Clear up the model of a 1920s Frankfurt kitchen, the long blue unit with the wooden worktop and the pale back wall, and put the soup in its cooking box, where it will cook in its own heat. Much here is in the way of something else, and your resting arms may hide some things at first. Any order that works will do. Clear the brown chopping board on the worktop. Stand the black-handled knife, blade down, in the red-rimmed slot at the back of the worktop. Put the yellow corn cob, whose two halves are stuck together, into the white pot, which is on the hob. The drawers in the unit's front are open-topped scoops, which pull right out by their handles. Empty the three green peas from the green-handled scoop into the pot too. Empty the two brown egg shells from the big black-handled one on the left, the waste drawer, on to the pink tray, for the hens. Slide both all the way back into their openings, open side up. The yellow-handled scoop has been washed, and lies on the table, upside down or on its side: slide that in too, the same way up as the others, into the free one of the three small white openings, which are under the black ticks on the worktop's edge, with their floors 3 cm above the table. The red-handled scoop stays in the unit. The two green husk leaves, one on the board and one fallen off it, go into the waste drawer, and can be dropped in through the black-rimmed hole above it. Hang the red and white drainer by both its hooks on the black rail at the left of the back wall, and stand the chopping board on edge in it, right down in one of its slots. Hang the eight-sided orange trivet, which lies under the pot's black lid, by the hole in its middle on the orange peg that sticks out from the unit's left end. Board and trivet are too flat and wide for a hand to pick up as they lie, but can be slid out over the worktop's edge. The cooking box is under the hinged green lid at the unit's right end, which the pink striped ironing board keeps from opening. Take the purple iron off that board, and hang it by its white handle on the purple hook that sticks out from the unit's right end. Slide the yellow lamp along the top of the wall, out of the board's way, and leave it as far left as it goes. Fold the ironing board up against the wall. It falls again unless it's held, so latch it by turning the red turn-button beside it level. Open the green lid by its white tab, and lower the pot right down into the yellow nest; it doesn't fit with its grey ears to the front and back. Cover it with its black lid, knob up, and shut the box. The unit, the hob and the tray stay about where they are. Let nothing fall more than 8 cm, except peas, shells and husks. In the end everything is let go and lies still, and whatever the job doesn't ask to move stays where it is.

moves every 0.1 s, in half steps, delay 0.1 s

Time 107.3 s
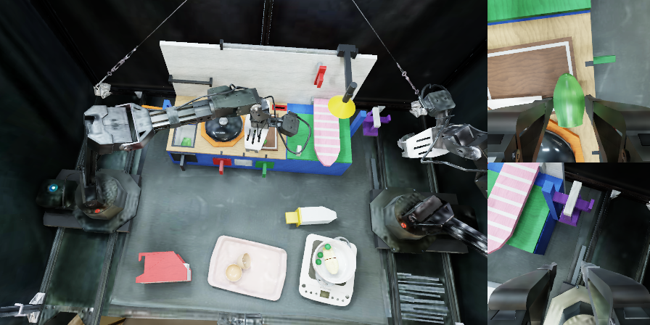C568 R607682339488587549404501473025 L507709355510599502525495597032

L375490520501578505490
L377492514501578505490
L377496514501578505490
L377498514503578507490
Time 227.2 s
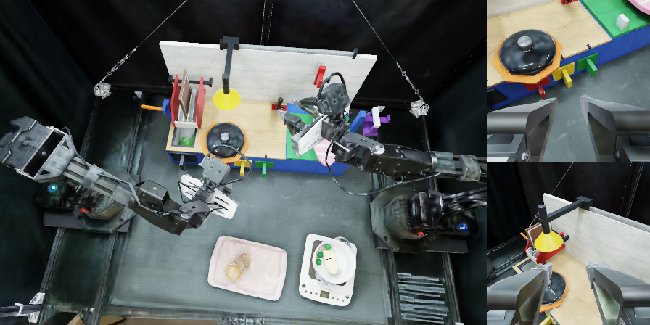C568 R525651344437531572424497435036 L488698313534570563413499549023

R507510497
R504510498
R504510498
R504510498
R503514499
R504512498
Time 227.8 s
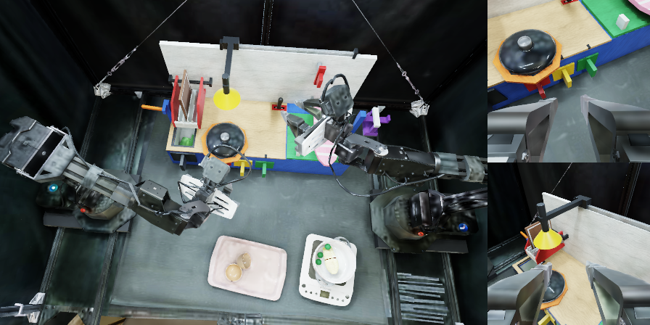C568 R526652344437531572424497435036 L488698313534570563413499549023

R501508498
R501506498
R503506499
R501506498
R501504498
R501506498
R501506498
R501506498
R501506498
R501506498
R501506498
R517530492510502483500
R533552485520504468500
R555586471533506445500
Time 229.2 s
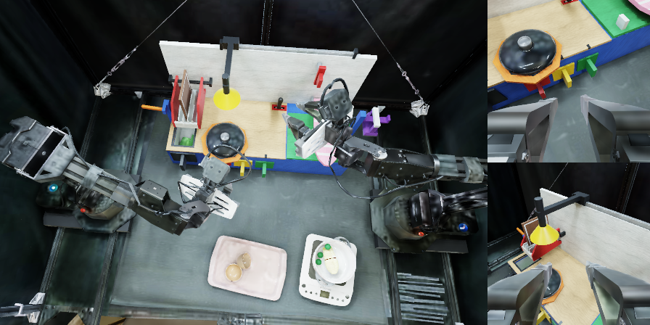C568 R528655343440532573424504436036 L488698313534570563413499549023

R571610464543508430500
R581622460548508421500
R584622462552508419500
R586622463552508419500
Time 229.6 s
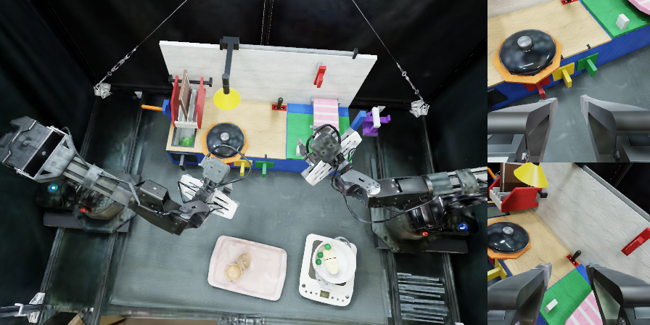C568 R541673337457535583433549445036 L488698313534570563413499549023

R586622463552508419500
R586622463553508417500
R588620462553508417500
R581606474547508426500
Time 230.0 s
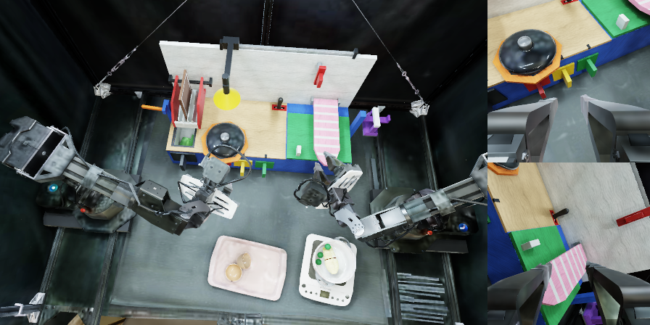C568 R557695330477526594466588467036 L488698313534570563413499549023

R572594485543506433500
R546558514529504459500
R522526532515502483500
R510506530507502497500
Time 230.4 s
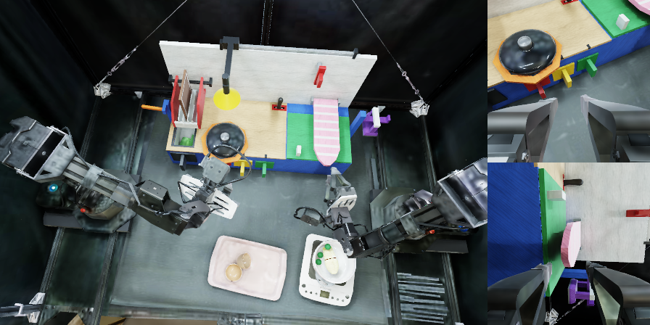C568 R567709328485513598498599487036 L488698313534570563413499549023

R509502520
R506500509
R508500507
R508500507
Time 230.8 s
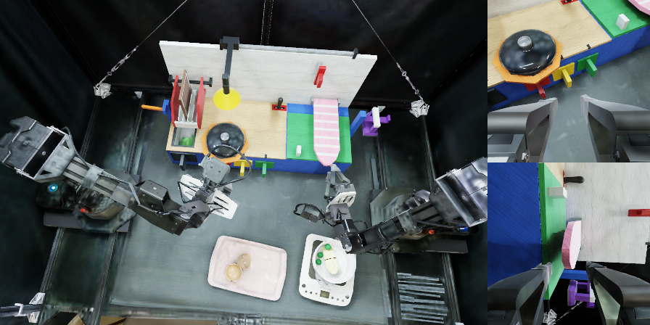C568 R567710331486512598499599488036 L488698313534570563413499549023

R508498507
R505500508
R508498507
R508500507
R508498507
R508498507
R508498507
R508500507
R504500516
R501502526504504498500
R501504540
R499506548
R499506548
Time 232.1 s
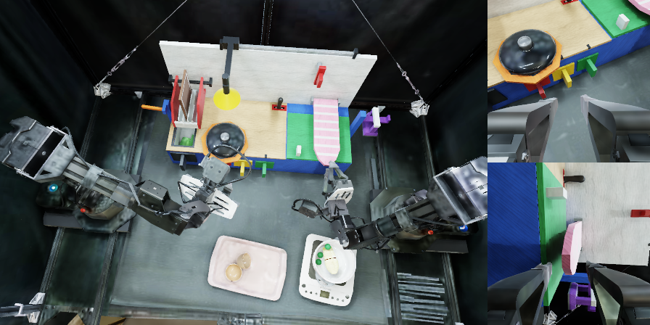C568 R566710334487512598499599487036 L488698313534570563413499549023

R501506545
R504504528503500499464
R507502516503500499464
R508500507503500499479
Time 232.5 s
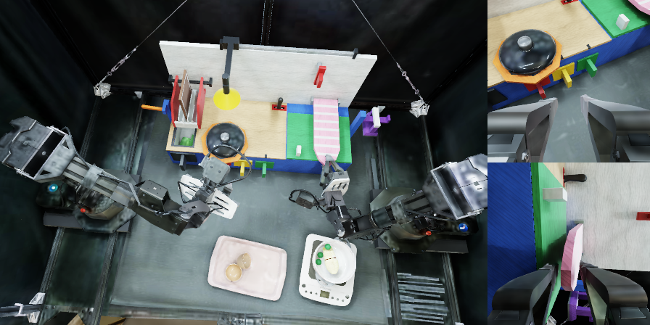C568 R565711340487512598499599487016 L488698313534570563413499549023

R508502507501500498490
R508502507501500498490
R509500508503502499490
R508500507
R508500507
R508502507
R508502507
R508502507
R508502507
R508502507
R508502507
R508502507
R506502506
R506502506
R508500507
R508502507
R505474508497500501490
R503448511496500502490
R501418517485502505490
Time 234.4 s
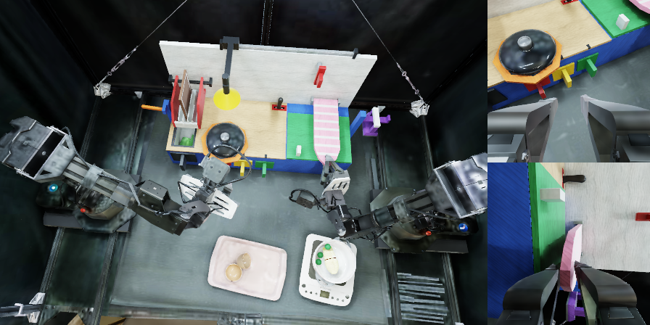C568 R565709340487514598500599486011 L488698313534570563413499549023

R500402523474502508490
R500390535458502512491
R501386545448504513491
R501386557443504512491 L516490517507498497500
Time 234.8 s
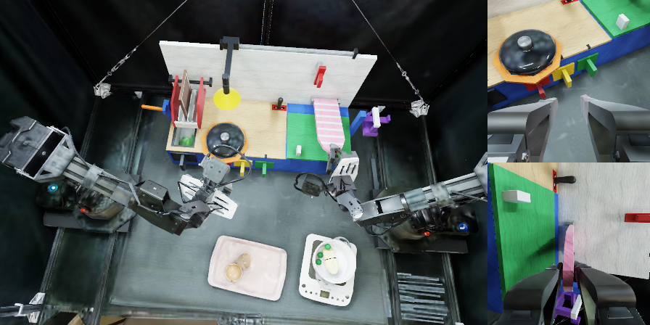C568 R565694343486534593499594466010 L488698313534570563413499549023

R502390567441504513491 L535480531513498494500
R503404572443502512491 L569460560524496487500
R504418575447504510491 L593446589532494482500
R503430577448504508491 L605440604539492479500
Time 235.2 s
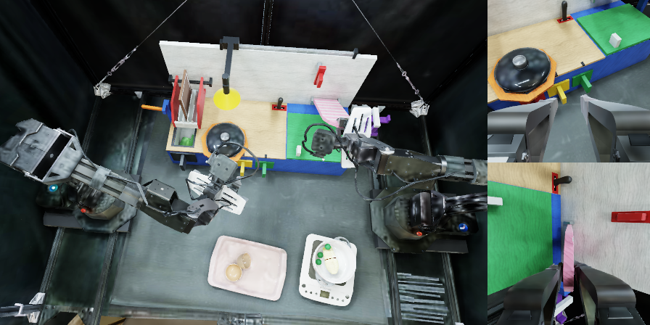C568 R566677352485565574496575434010 L496694318538562569413499549023

R503438579448504508491 L610434607541492478500
R504448582446504507491 L613432604541494478500
R503456584446504507491 L610432604541494478500
R504468582447504506491 L610430604541494478500
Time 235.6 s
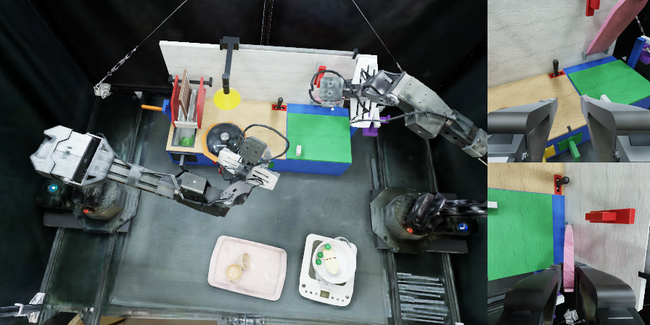C568 R566667365484586549495549413010 L516685336541538583411498545023

R505474580450502505491 L610428607542492477500
R505484573456502503491 L606430602540492477500
R505490564460502504491 L603432600538494476500
R505496550467502504491 L579444597528496482500
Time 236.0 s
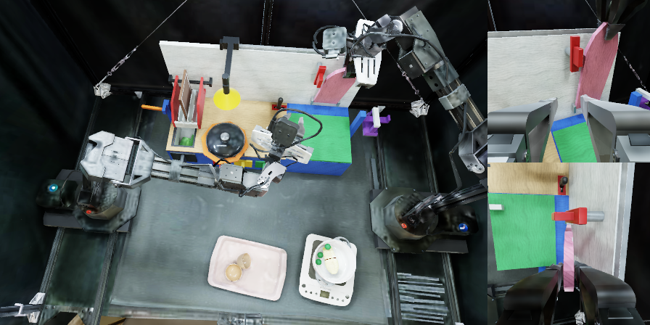C568 R567662378482596523494522403010 L537675354541511590409499542023

R504498540473502502491 L557458591519496488500
R503500523483500501491 L531468573509496494500
R503504511490502501491 L518478555505498496500
R501504503 L506482529
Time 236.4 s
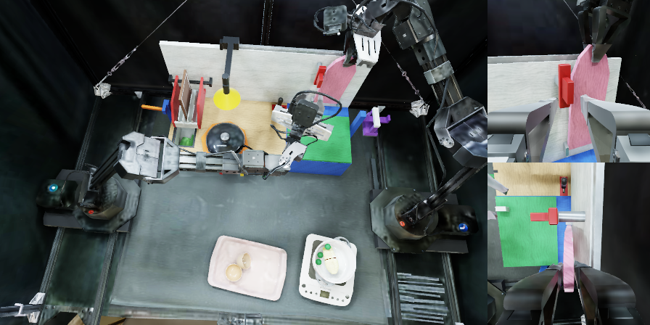C568 R567661384481598510493509401010 L548671368540500592408501540023

L501482514
L497484510
L496484507
R501504503 L495484509
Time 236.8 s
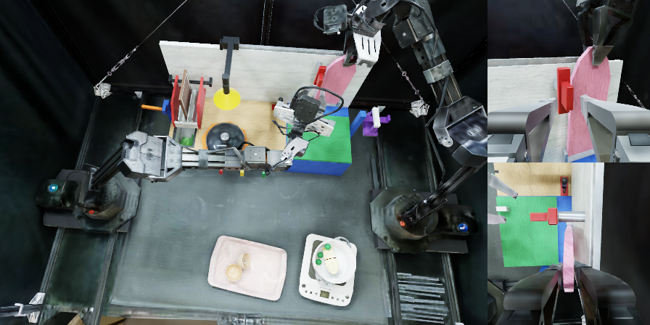C568 R567661385481598510493509401010 L549670370541499591409501541023

L493484508
R501504503 L493486508
L493484508
L493484508
L495484509
L493484508
L494488506
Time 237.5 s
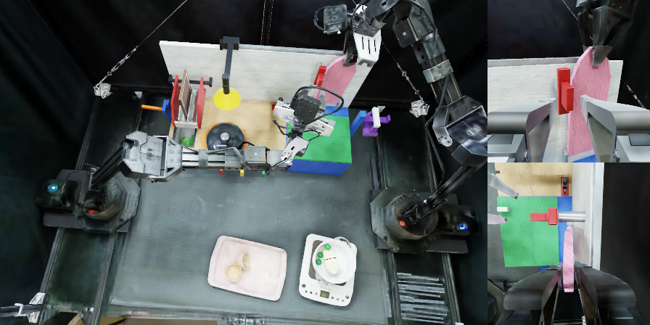C568 R567661385481598509493508401010 L549670370540499591409501540023

L494486506
L495486504
R501504503 L495488504
L495486504
L495488504
R501504503 L495488504
L495488504
L495488504
L495488504
R501500503 L501492510
R502498504 L504498516
L509506524499500502500
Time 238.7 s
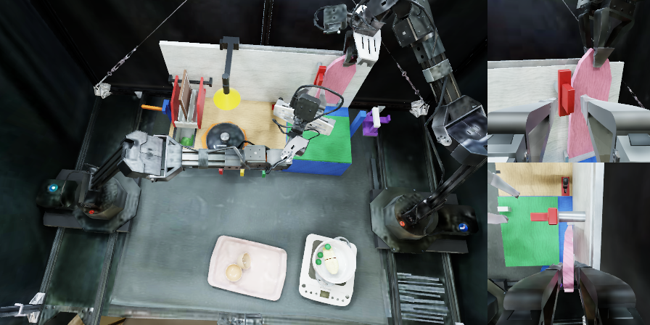C568 R567661385481598508493507401010 L549669370540499591409501540023

L514518527
L516516531
L515508533
L511504532
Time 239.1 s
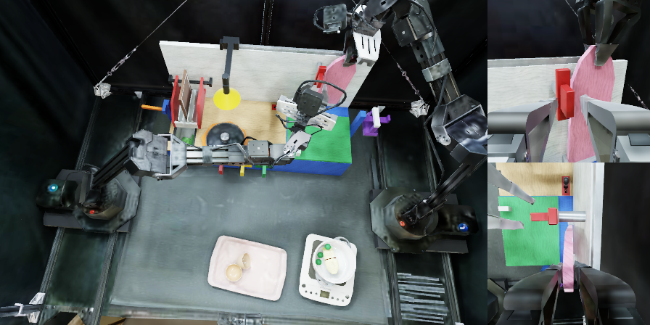C568 R567661385481598508493507400010 L551671375541499591409500541023

L511502528
L506502518500500500490
L502502508500500500490
L502500501500500500494
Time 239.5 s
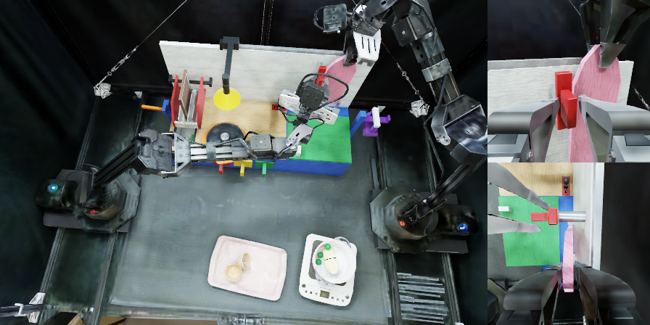C568 R567661385481598508493507400010 L553671379540499591409500540017

hold
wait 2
L503502499506500513500
L502502501510500525500
L503500499520500545500
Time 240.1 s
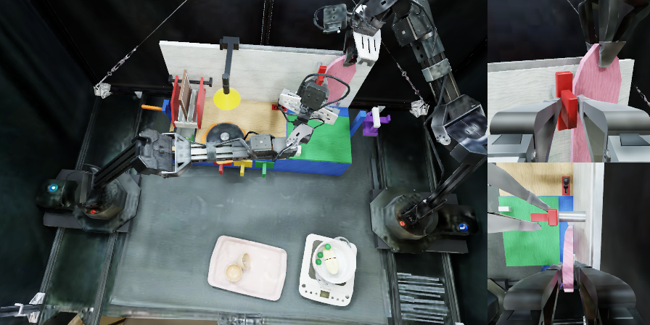C568 R567661385481598508493507400010 L553671379540499592409495540015

L503502499525500559500
L501502498528498566500
L501502498528498566500
L500502500528498566500
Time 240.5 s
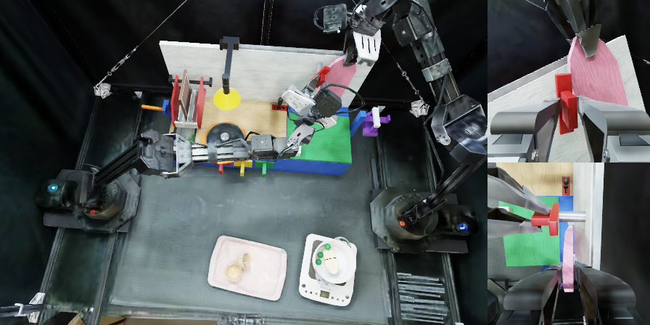C568 R567661385481598508493507400010 L552671379541499591419454536015

L498500499526498565500
L498502499528498566495
L496502502527498563495
L496498502527496563495
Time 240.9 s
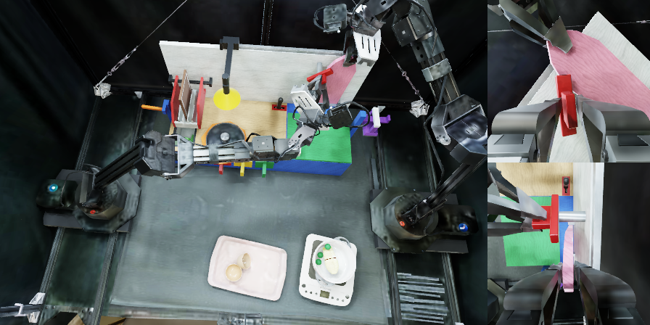C568 R567661385481598508493507400010 L551670379541500591448418523013

L497498501529498564500
L496498502526498558500
L495496501523498551500
L495494501516498535500
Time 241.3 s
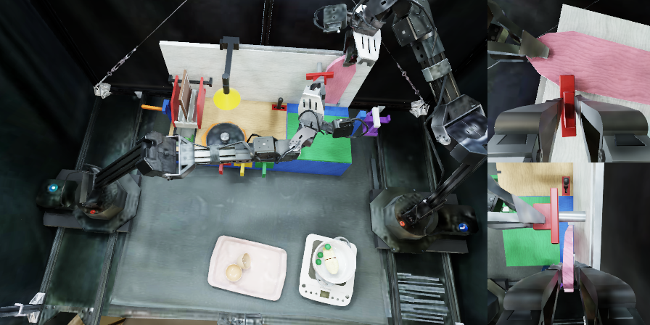C568 R567661385481598508493507400010 L551669379541500591485401507011

L493492503512498523500
L493492503505498510500
L493492503
L496492502
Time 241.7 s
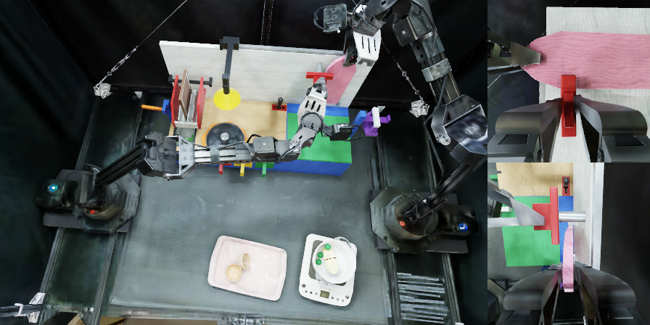C568 R567661385481598508492507400010 L551669379541500591500400500010

L493492503
L495492501
L493492503
L493492503
L493490503
L493492503
L493492503
L496492502
L496492502
L493490503
L496492500
L495490501
R500502496504498500491 L495492501500498496516
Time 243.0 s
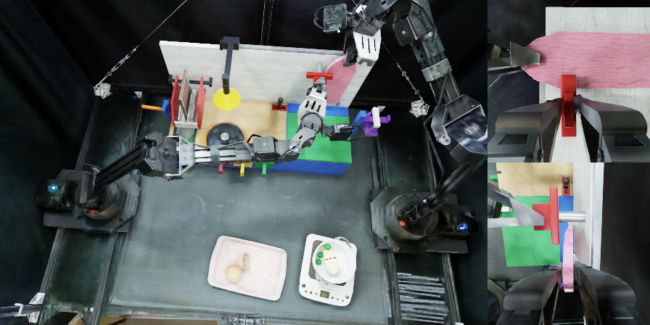C568 R567661385481598508492506401010 L551669379541500591501400500010

R500502488509500501491 L495492501500498496516
R501504482510500499491 L488494481499500497510
R500506477509498496491 L482494461
R500506477505496496521 L458492435491498495500
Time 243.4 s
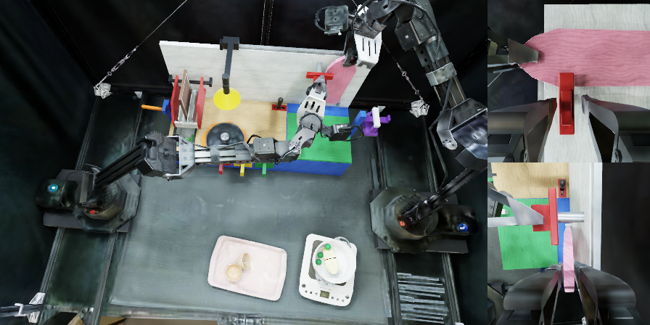C568 R567661384480597513491511401010 L550670379540500592502400499025

R499504483502496497521 L440488410483498490500
R511484486499496497515 L407504399461492483500
R523460486 L374514402445486478500
R535450446 L353522411436482475500
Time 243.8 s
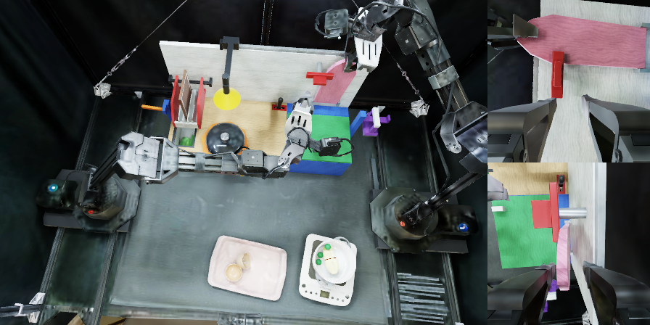C568 R569661383482597514490512401029 L538672366536512592496401514025

R542456408500494500500 L349530410433480476500
R532482367498506496500 L348536412433478476500
R519512350495520492500 L350538409434480478500
R485552386495544485500 L351542407434480478500
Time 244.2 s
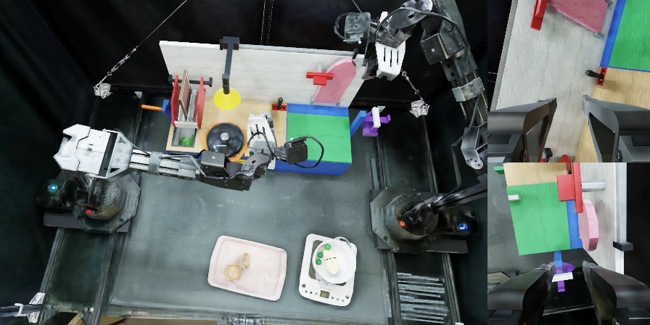C568 R577655370484598514482511402029 L513678351529543585477416550025

R464580432498562480500 L351544410434480478500
R451596458506570478500 L352546408433480480500
R449598464514570478500 L352548408433480480500
R447598463522568483505 L353550406433482480500
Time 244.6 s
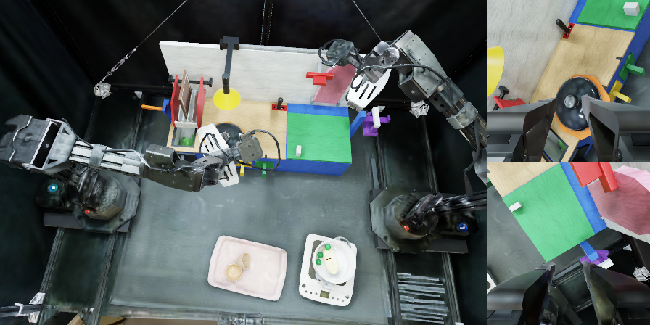C568 R571668358502598519441516421029 L487684336528570566458447574025

R448594462532564486505 L356550405433482480500
R447590456539558493500 L372550415442484484500
R446584453545552499500 L387548424449488488500
R445576448549544511500 L419540444462492493500
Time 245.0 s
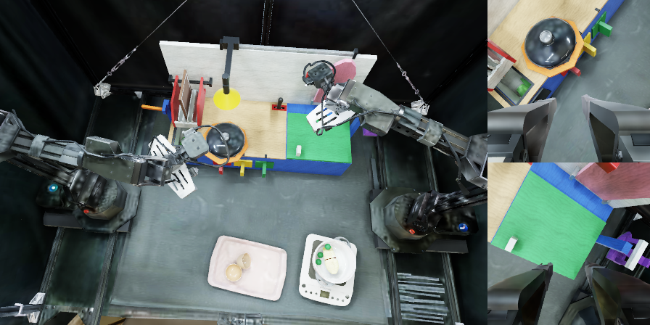C568 R561685353519593533413531462034 L463689320533586538444485582025

R446574446555538517500 L444534461473494498500
R443566440555528529500 L472528476487498502500
R443564432554522535500 L488522486495502504500
R451562447544512536500 L495520490499502506500
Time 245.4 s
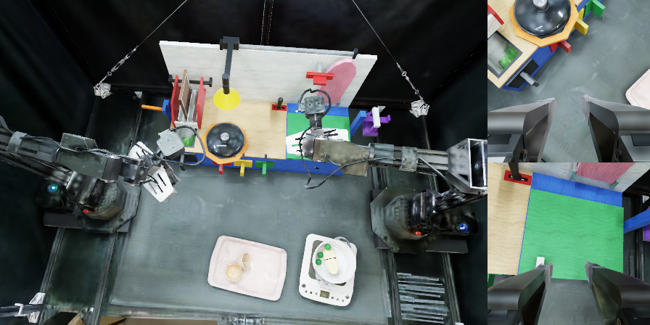C568 R550698345518581556402521502034 L455691315537589527441500581025

R460564462537504532500 L497520493500502507500
R480550490523496516500 L497520493500502507500
R496538507512492500500 L497520493500502507500
R505518508506492494500 L497518493500502507500
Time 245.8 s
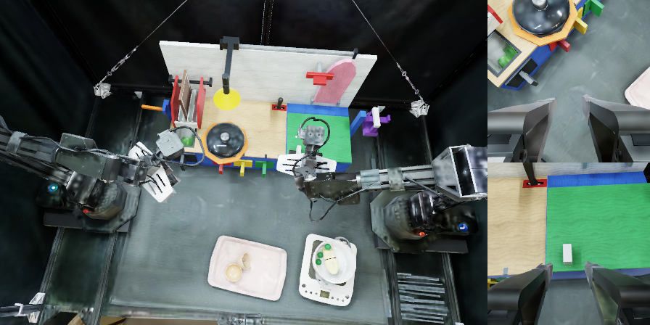C568 R543708341508572569401500511034 L455691315537589526441501581025

R507508504503494495500 L497518493500502507500
R507500500503494495500 L496520495500500507500
R507498497503494495500 L499518495501502505500
R507498497503494495500 L499518495501502505500
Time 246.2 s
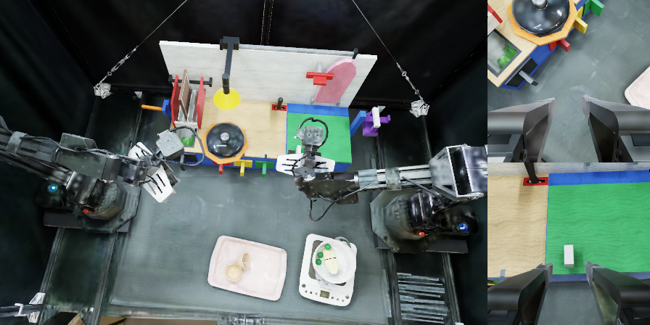C568 R543710342507571570401500510034 L455691315537589526441501581025

R508496495503494495500 L496520495500500507500
R508498495503494495500 L496518495500500507500
R508496495503496495500 L496520495500502507500
R505496496503496495500 L496520495500502507500
R507496497503496495500 L499520495501500505500
R507496497503496495500 L498518496501500505500
R505494496503496495500 L498518496501502505500
R505494496503496495500 L498520496500502507500
R505496496503494495500 L498520496500502507500
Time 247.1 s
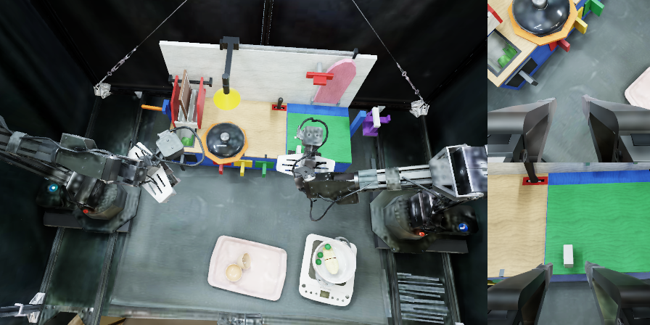C568 R543710342508571570401501510034 L455691314537589526441501581025

R505496496505494496500 L498520496500502507500
R505496496503494495500 L498518496501500505500
R506496494503494495500 L498520496501502505500
R506496494503496495500 L498520496500502507500
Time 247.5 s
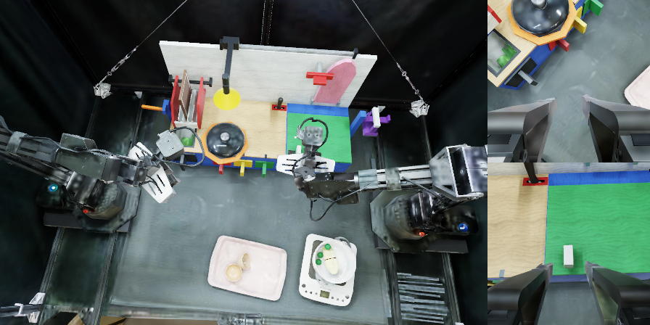C568 R543710342507571570401501510034 L455691314537589526441501581025

R505502503503496495500 L498518496500500507500
R503508511502494497500 L498518496500500507500
R505518519502494497500 L498518496501500505500
R505524522503494495500 L498518496500500507500
R508524521503496495500 L498520496500500507500
R507524519503496495500 L498518496501502505500
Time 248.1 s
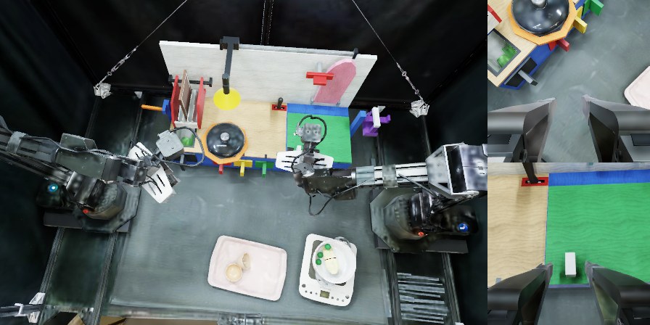C568 R543713346507572570400500510034 L455692314537589526441501581025

R508514510503496495466 L498518496501502505500
R508506502502494492466 L497518498500500507500
R505500496502494492481 L498520496502500508500
R503500495503494495489 L498520496500500507500
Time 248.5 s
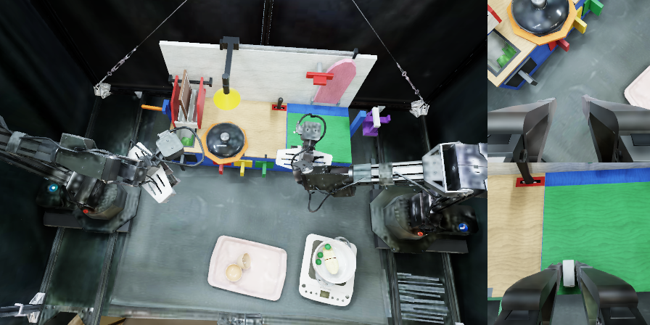C568 R543716349507572569401500511012 L454692314537589526441501581025

R505500496503494495489 L499518497501502505500
R505498496503494495489 L498518496501502505500
R505500496501494494490 L498518496500500507500
R505498496503494495490 L498518496500500507500
R505498496503494495490 L498518496500500507500
R505498496503494495490 L498518496501502505500
R502498497503494495490 L498518496501502505500
R503500495503494495490 L499518495501502505500
R505498496503494495490 L498518496500500507500
R503500495503494495490 L498518496500500507500
R505500496503494495490 L499518495500502507500
R505498496503494495490 L498520496500502507500
R503500495501494494490 L498520496500500507500
R505498496503494495490 L499518495501500505500
R503498495503494495490 L498518496501500505500
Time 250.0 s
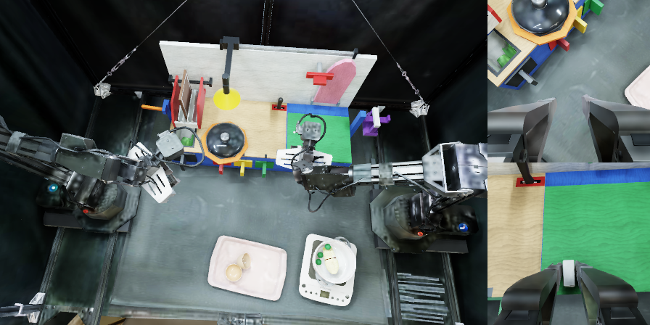C568 R543716349507572570401500511012 L454692314537589526441501581025

R505498496503494495490 L499518497501502505500
R502474501496494495490 L498518496500502507500
R500448507489494498490 L499518495500502507500
R500414523480494502490 L498520496500500507500
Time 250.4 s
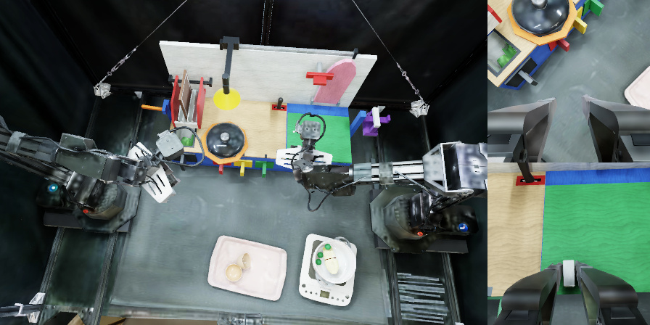C568 R543715349508573567401501510012 L454691314537589526441501581025

R500388538476496504490 L498520496500500507500
R502380558475496506490 L498520496500500507500
R503382572475498506490 L498518496501500505500
R504398586475498506490 L498520496500502507500
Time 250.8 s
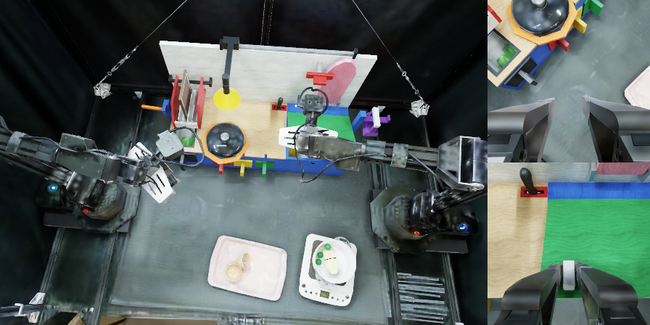C568 R544702355507585552400504508012 L454691314537589526441501581025

R504410594475498506490 L498518496501502505500
R502436574481500505490 L498520496500500507500
R500454554489498503490 L498518496500500507500
R498466527 L499518497501500505500
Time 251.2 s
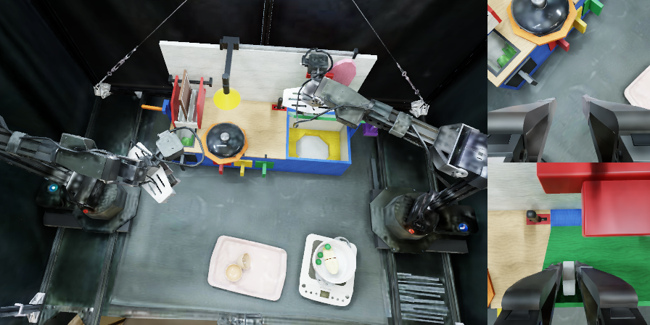C568 R545691369506593537400503509012 L454692314537589526441501581025

R497472510 L498518496501500505500
R496478502504496500519 L498518496500500507500
R496478500506496501519 L498518496500502507500
R497480498506496501514 L498518496501502505500
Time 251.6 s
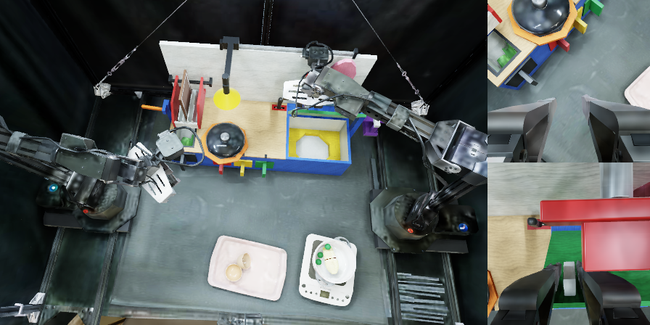C568 R544689372506593535400502509022 L454692314537589526441501581025

R498484496504494500500 L498518496501502505500
R497484493503494499500 L498518496500500507500
R497484493503494499500 L498518496500500507500
R499486495503494499500 L498518496500500507500
